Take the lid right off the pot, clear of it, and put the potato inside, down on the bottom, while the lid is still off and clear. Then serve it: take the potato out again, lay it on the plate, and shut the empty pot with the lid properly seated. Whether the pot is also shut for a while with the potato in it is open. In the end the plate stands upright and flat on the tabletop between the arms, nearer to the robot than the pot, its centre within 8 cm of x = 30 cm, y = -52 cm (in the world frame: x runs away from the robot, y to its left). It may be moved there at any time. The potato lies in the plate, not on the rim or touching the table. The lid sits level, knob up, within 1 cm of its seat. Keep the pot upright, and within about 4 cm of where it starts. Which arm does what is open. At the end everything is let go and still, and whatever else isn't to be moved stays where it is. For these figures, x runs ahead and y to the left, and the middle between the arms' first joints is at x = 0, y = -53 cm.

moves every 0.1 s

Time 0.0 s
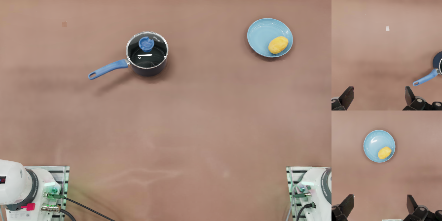C571 R619651395501600493600499497086e635597283 L377656398501600498600500508085e376597281

R503510504500499502460 L512506500500502500500
R506519508500498503460 L523513499500503500500
R512537516500495507460 L545524499500506500500
R516551523500494510460 L562533499501508500500
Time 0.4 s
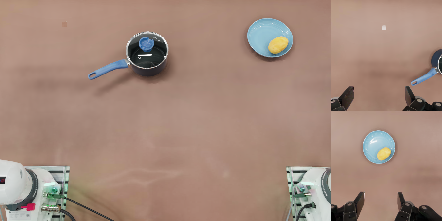C571 R621656397500600493600500499051e636598285 L384660398501600497600500504085e377597281

R519563528499493513473 L575540498501510500500
R520569530499492515485 L580543497501510500500
R520570531499492515500 L580544497501510500500
R518569532500492515500 L578543498501510500500
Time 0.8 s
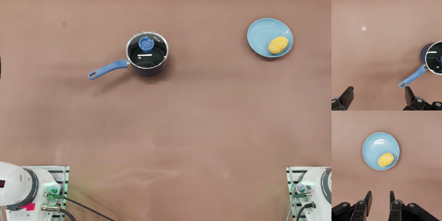C571 R628677405488599491599513507030e638601292 L408672397500600498600499493085e381598282

R517568532500492515500 L576543499501510500500
R516567533501492516500 L576544500501510500500
R515567533501491516500 L575545501501511501500
R515566534501492515500 L575545502501511501500
